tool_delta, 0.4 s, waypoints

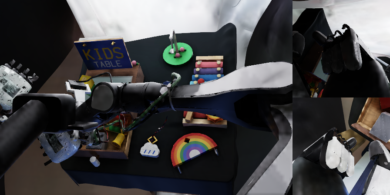R -312 630 321, -5 98 18, 96 -1 29, 30, tips 13 95 75, 12 40 80, 17 73 10, 36 72 1, 51 71 -11. L -498 583 492, 7 92 38, 59 -35 73, 17, tips 39 -92 72, 37 -48 74, 22 -73 14, 35 -72 0, 48 -70 -14. Camera 724, -18 80 57, 98 22 0

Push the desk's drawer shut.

R443485522516532471470t502485495i501515494 L500500500500500500505t500500500i500499500
